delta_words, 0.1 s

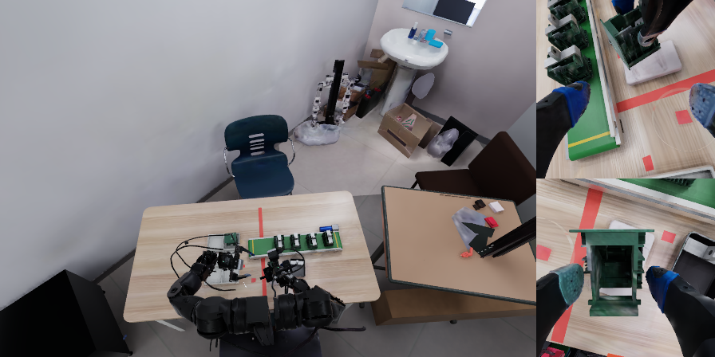R -4 1291 392, -16 89 44, 94 -1 35, 50. L -113 1249 396, 88 47 1, -18 35 -92, 80. Camera 1396, -2 82 57, 100 3 0

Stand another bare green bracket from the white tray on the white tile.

R right 8 down 20 tipnear 6 cw 14 tipright 1 close 41 L right 3 down 18 near 3 tipnear 11 ccw 9
